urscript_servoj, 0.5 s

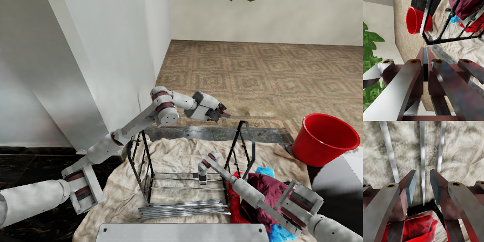R joints 136 -96 -144 -36 17 64 -47, 598 -123 71, 30 -11 -95, 95 -1 31, 23. L joints -127 -101 149 -100 -20 71 78, 597 -169 596, 38 -72 -58, -26 51 -82, 0. Torso joints 101. Base. Camera 113 1 1045, 71 0 -71, 0 -100 0
servoj([2.3695, -1.6677, -2.5093, -0.6356, 0.2940, 1.1188, -0.8161]) # right
rq_move(179) # right
servoj([-2.2139, -1.7639, 2.6086, -1.7473, -0.3519, 1.2383, 1.3660]) # left
rq_move(255) # left
set_torso([0.101])
set_base([0.000, 0.000, 0.0000])

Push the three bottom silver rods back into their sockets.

rq_move(177) # right
set_base([0.017, 0.018, 0.0000])
